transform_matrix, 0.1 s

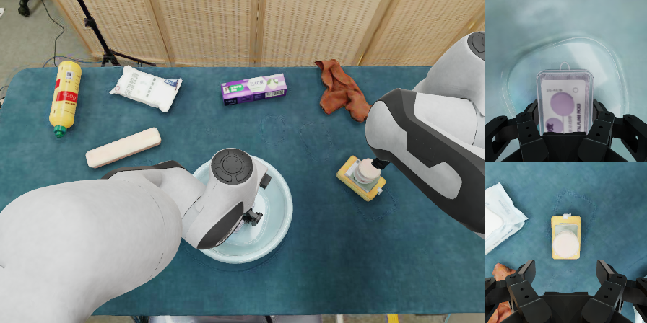R 553 -301 197, 0 0 -100, -79 62 0, 75. L 427 25 28, -1 0 -100, -47 -88 0, 59. Camera 244 -9 852, 37 3 -93, 9 -100 0
right matrix: -0.618 -0.786 0.002 0.553 -0.786 0.618 -0.001 -0.301 0.000 -0.002 -1.000 0.197; gripper: 0.075
left matrix: 0.885 -0.466 -0.010 0.427 -0.466 -0.885 0.001 0.025 -0.009 0.004 -1.000 0.028; gripper: 0.059

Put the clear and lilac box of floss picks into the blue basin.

right matrix: -0.618 -0.786 0.000 0.553 -0.786 0.618 -0.001 -0.301 0.001 -0.001 -1.000 0.197
left matrix: 0.885 -0.465 -0.005 0.428 -0.465 -0.885 0.002 0.024 -0.006 0.001 -1.000 0.024; gripper: 0.019
